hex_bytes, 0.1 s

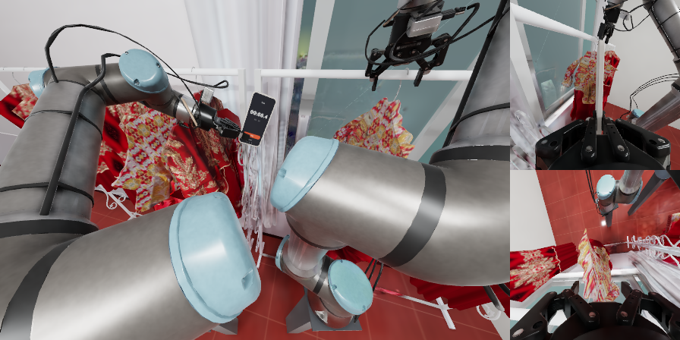R 393 127 489, 27 96 11, -88 20 43, 88. L -41 258 474, 87 49 0, 9 -16 -98, 10. Camera 1851, -2 66 75, 100 3 0

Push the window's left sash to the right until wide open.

82095E7C484A7CF7E1002800800800800800800FFA
